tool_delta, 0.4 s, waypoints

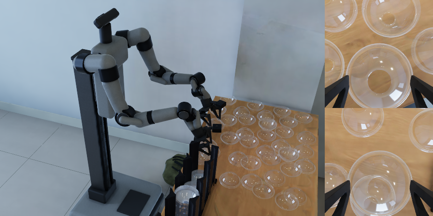R 224 1151 1345, 52 85 -9, -18 0 -98, 78. L 276 1162 1576, 38 86 -35, -68 0 -73, 78. Base. Camera 1239, 0 56 83, 100 0 0

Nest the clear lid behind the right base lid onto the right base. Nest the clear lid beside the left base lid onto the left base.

R474494497500499500498 L501501498500500500498 B500500500
